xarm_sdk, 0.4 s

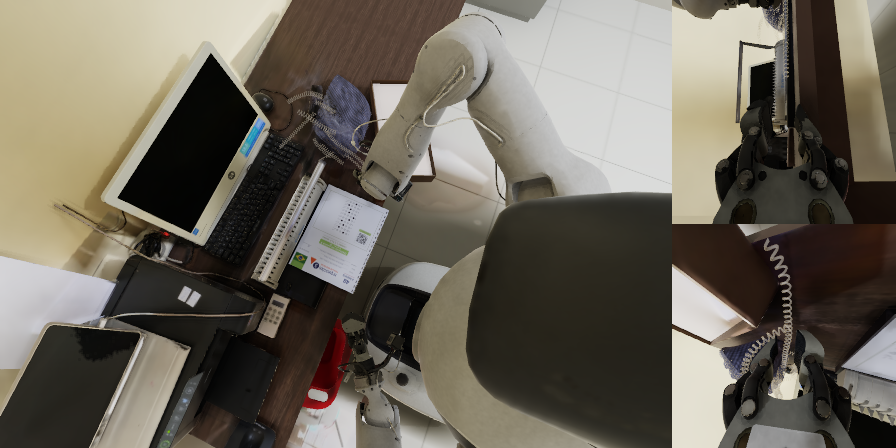R 353 -355 34, 25 -37 -89, 25 92 -31, 23. L 228 68 25, 62 -79 0, 1 1 -100, 26. Camera 275 53 960, 10 -23 -97, -92 -39 0
right.set_servo_cartesian([352.7, -354.8, 33.6, -160.9, 19.1, 171.0])
right.set_gripper_position(162)
left.set_servo_cartesian([228.5, 68.3, 25.3, -90.0, 0.6, -141.8])
left.set_gripper_position(185)

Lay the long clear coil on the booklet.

right.set_servo_cartesian([353.7, -356.2, 30.1, -160.9, 19.0, 171.1])
right.set_gripper_position(172)
left.set_servo_cartesian([224.8, 76.6, 34.8, -90.0, 0.3, -141.7])
left.set_gripper_position(188)
